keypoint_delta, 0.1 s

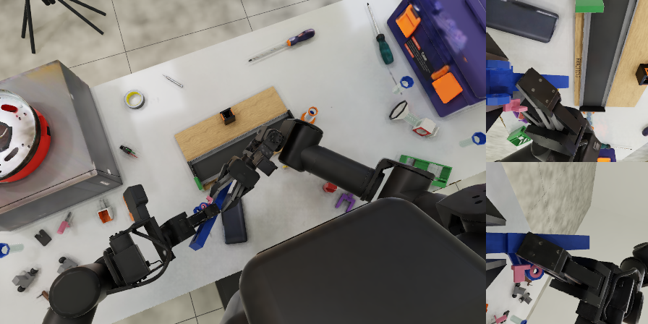R -63 712 33, -62 15 -77, -76 -35 55, 35. L -82 690 5, 65 65 40, 57 -76 31, 36. Camera 893, 0 98 19, 100 0 0

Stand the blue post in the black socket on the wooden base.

R504499504503502498496498502 L500500500480527489520473511
